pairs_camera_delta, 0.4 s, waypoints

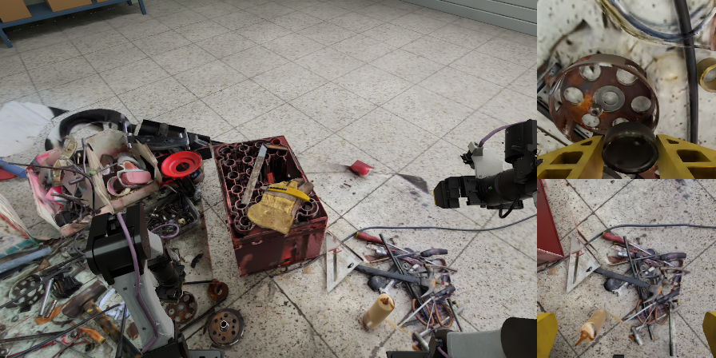R 443 44 650, 1 24 97, 100 -1 -1, 94. L -299 370 933, 4 71 70, 8 -70 71, 32. Camera 1007, -2 -67 -74

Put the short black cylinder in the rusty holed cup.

R: position x=+0 y=+0 z=+0 grip=+1 | L: position x=-5 y=+32 z=-2 rotation rx=+2.2 ry=-0.3 rz=+1.2 grip=-32
